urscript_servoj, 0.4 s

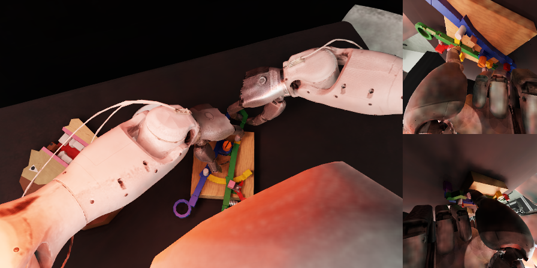R joints 79 -45 -14 73 -112 -11 31, 451 -160 64, -9 23 -97, -75 -66 -9, 8, tips -47 -85 192, -45 -101 193, -28 -77 96, -8 -81 89, 9 -88 81. L joints 88 -23 -21 82 -102 9 13, 387 -74 83, -20 -12 -97, 62 -78 -3, 78, tips -65 48 197, -64 141 198, -29 79 95, -10 81 92, 9 87 82. Camera 186 62 801, 34 -14 -93, -37 -93 0
servoj([1.3704, -0.7774, -0.2377, 1.2782, -1.9628, -0.1927, 0.5396]) # right
rq_move(232) # right
set_thumb([-0.047, -0.085, 0.192]) # right
set_index([-0.045, -0.101, 0.193]) # right
set_middle([-0.028, -0.077, 0.096]) # right
set_ring([-0.008, -0.081, 0.089]) # right
set_little([0.009, -0.088, 0.081]) # right
servoj([1.5309, -0.4018, -0.3586, 1.4357, -1.7882, 0.1487, 0.2262]) # left
rq_move(51) # left
set_thumb([-0.065, 0.048, 0.197]) # left
set_index([-0.064, 0.141, 0.198]) # left
set_middle([-0.029, 0.079, 0.095]) # left
set_ring([-0.010, 0.081, 0.092]) # left
set_little([0.009, 0.087, 0.082]) # left

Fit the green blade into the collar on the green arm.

servoj([1.3686, -0.7690, -0.2425, 1.2692, -1.9724, -0.1950, 0.5430]) # right
rq_move(255) # right
set_thumb([-0.047, -0.084, 0.192]) # right
rq_move(46) # left
